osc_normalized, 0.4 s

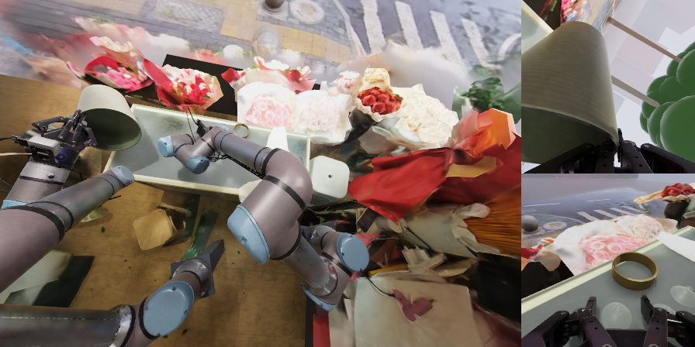R 633 65 23, 39 -70 -60, -85 -52 6, 63. L 621 487 297, 92 -38 2, 17 45 88, 6. Camera 205 46 773, 24 -16 -96, -22 -97 11

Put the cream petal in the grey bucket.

[-0.072, 0.224, 0.236, 0.328, 0.100, -0.148, -0.32, 0.000, 0.000, 0.000, 0.000, 0.000, 0.000, 1.00]
